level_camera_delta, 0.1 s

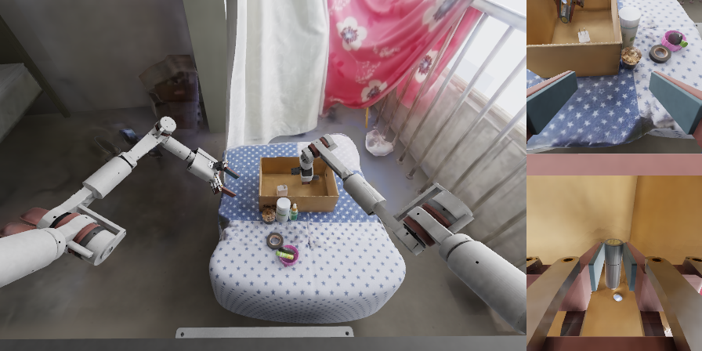R 173 800 697, 13 87 48, -3 -48 88, 21. L -102 713 576, 71 70 -7, -8 -1 -100, 78. Base. Camera 848, 0 75 66, 100 0 0

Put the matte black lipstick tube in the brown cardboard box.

R501505500500500500496 L500500500500500500500 B500500500
